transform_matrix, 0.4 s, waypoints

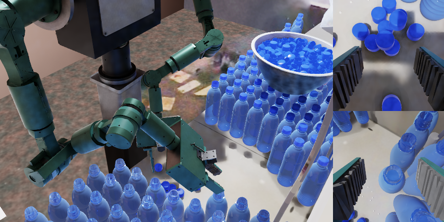R 498 -200 241, 56 36 -75, 55 -84 0, 51. L 271 -127 73, 42 -42 -81, -71 -70 0, 51. Base. Camera 697 -692 873, -46 64 -62, 81 58 0
right matrix: 0.623 0.548 0.558 0.498 0.410 -0.836 0.364 -0.200 0.666 0.002 -0.746 0.241; gripper: 0.051
left matrix: 0.567 -0.711 0.415 0.271 -0.576 -0.703 -0.418 -0.127 0.589 -0.002 -0.808 0.073; gripper: 0.051
base: 0.000 0.000 0.000

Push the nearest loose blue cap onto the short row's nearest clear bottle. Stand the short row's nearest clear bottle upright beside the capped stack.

right matrix: 0.623 0.548 0.558 0.498 0.410 -0.836 0.364 -0.200 0.666 0.001 -0.746 0.241; gripper: 0.049
left matrix: 0.372 -0.879 0.300 0.224 -0.678 -0.478 -0.558 -0.074 0.634 0.004 -0.773 0.060; gripper: 0.050
